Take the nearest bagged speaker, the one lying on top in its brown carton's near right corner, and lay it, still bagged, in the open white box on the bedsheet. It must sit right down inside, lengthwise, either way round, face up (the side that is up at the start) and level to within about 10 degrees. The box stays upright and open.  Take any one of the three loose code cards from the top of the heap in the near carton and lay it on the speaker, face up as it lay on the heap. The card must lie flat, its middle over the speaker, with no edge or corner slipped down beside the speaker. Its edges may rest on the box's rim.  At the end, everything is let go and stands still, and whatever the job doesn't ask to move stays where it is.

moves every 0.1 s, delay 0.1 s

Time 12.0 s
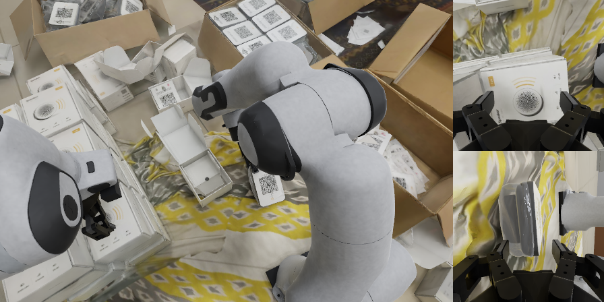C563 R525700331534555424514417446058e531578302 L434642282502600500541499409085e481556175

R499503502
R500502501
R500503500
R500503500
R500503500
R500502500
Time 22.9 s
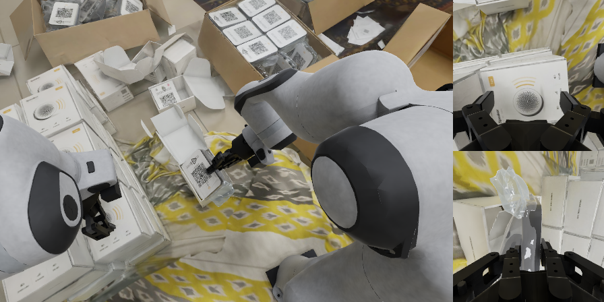C563 R489689324428560465450420467023e548555276 L434642282502600500541499409085e481556175

R499504500501500500520
R499503501504500493520
R500505500508500487511
R499505498511499483500
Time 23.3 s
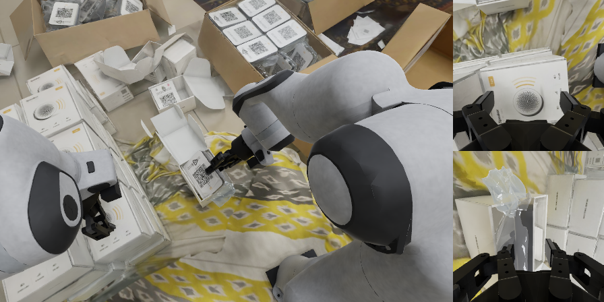C563 R489690325431564467446424464041e548555275 L434642282502600500541499409085e481556175

R500506497510500484500
R503506499509500485500
R505504500509500486500
R507499502505500492500
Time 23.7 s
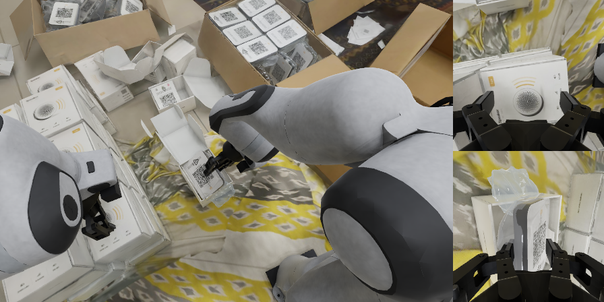C563 R489692325447582478432443454042e548552267 L434642282502600500541499409085e481556175

R509495503502500497500
R512495507
R512495506
R505497502
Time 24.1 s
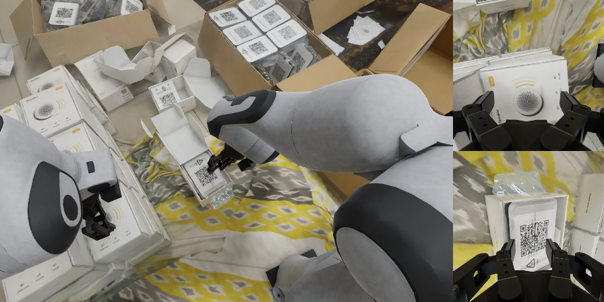C563 R492689327450585481429448452042e550551264 L434642282502600500541499409085e481556175

R503500500
R501502499
R501502499
R501502499
R501502499
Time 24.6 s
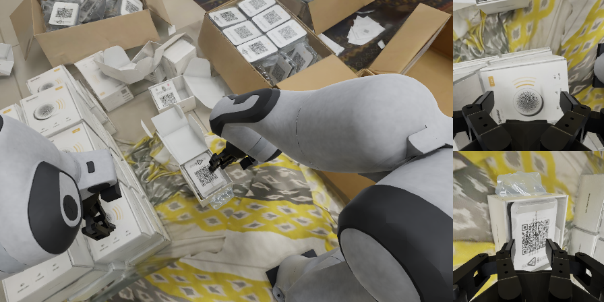C563 R493689327450585481429448452042e550551263 L434642282502600500541499409085e481556175

hold
hold
hold
hold
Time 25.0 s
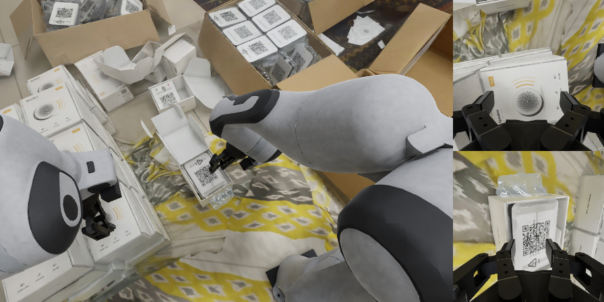C563 R493689327451585481429448452042e551550262 L434642282502600500541499409085e481556175

hold
R504487503
R508474506
R516462508499501501508
R522461506499503501508
R535466504499507500505
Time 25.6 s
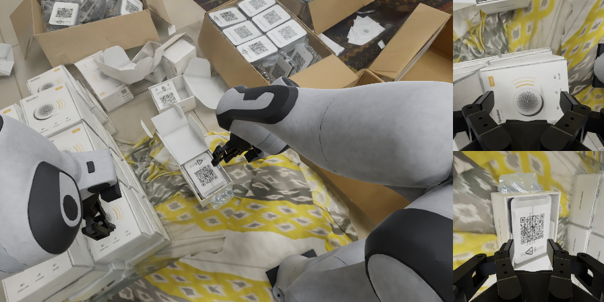C563 R497679330450585482429448453047e556549255 L434642282502600500541499409085e481556175

R544466503499510500500
R552467501498511500500
R553469502498511500500
R553476503498512500500
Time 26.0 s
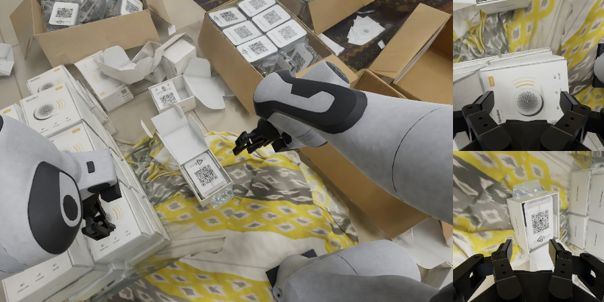C563 R515665333448585488423447465050e564549241 L434642282502600500541499409085e481556175

R554481503499513501500
R558487502499513501500
R558490503499513500500
R558493503498513500500
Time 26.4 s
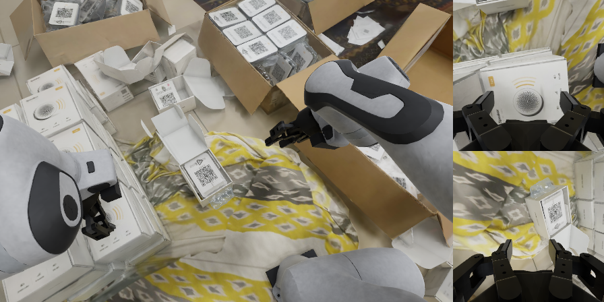C563 R542658335446584498417447484050e567550231 L434642282502600500541499409085e481556175

R557495504498513500500
R558497504498513501500
R558499505498513501500
R558500505498513501500
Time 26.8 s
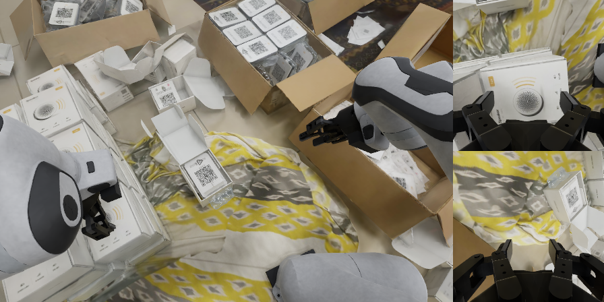C563 R563657338446584507416446500050e567550230 L434642282502600500541499409085e481556175

R558500505499513500500
R558499505499513500500
R558499505499513501500
R558502506498513501500
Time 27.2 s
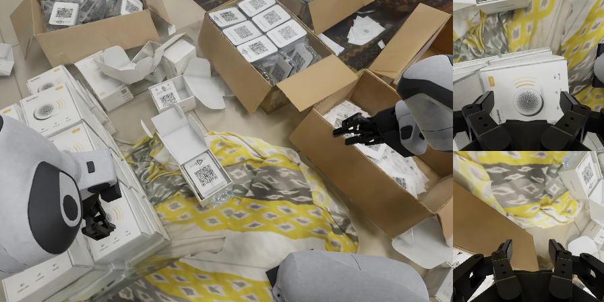C563 R587657340449584516417447518050e568550236 L434642282502600500541499409085e481556175

R557503506499513501500
R556509506499513501500
R555513506499513501500
R552525505499512501500
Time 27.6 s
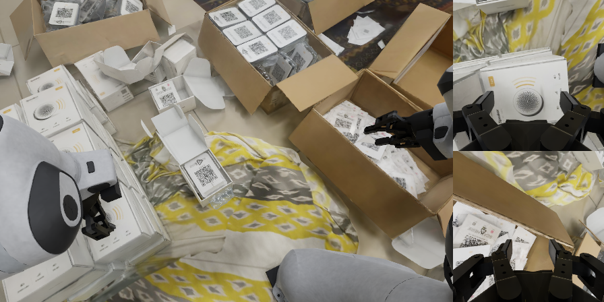C563 R614660343453585525424447538050e572550251 L434642282502600500541499409085e481556175

R547532507500511500500
R536537505500508500500
R528536504500506501500
R519528504500504501500
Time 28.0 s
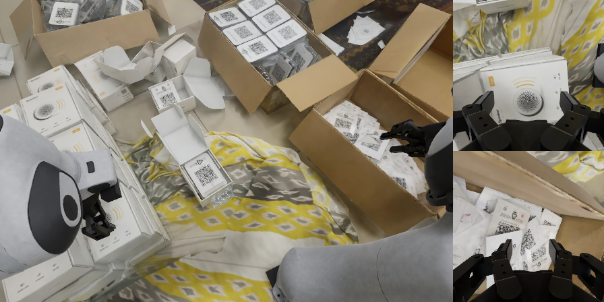C563 R630675345456585529430447548050e576553268 L434642282502600500541499409085e481556175

R517523503501504500500
R511513502
R507508502
R503502501
